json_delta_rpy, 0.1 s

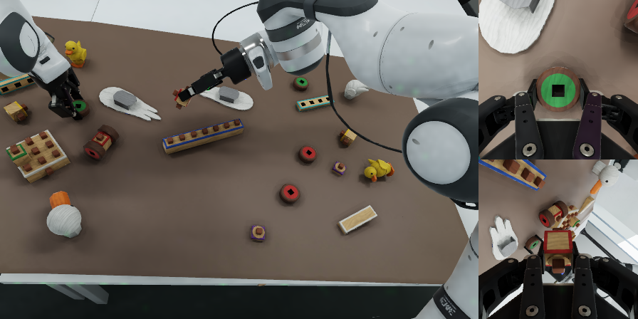R 533 39 145, -35 82 -46, -70 9 70, 32. L 568 320 12, 2 -24 -97, -100 -8 -1, 52. Camera 8 11 714, 52 -15 -84, -2 -99 16

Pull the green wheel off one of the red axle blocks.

{"right": {"grip": 0.00}, "left": {"grip": 0.13}}
